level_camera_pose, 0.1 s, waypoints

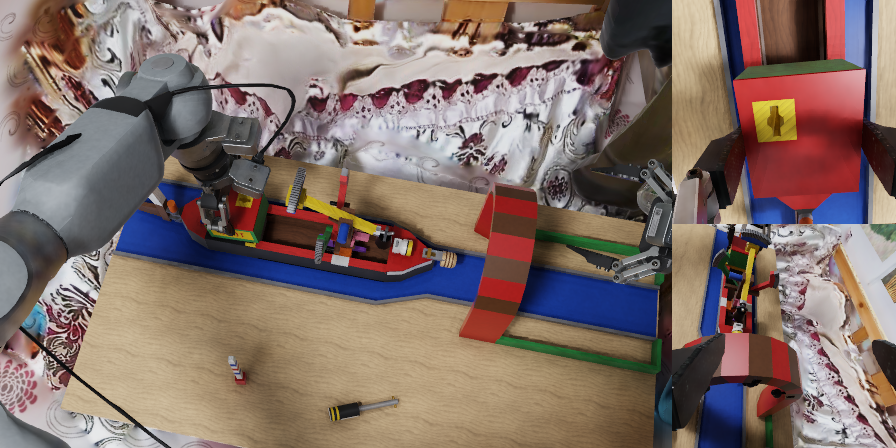R 281 820 380, -72 50 48, 28 -43 86, 91. L -150 1078 493, 12 99 -3, -20 0 -98, 66. Camera 1290, 0 92 40, 100 0 0
R570705345428550548528457586091 L462770373512599497480500402066

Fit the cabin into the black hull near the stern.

L461770374511599497480500402025
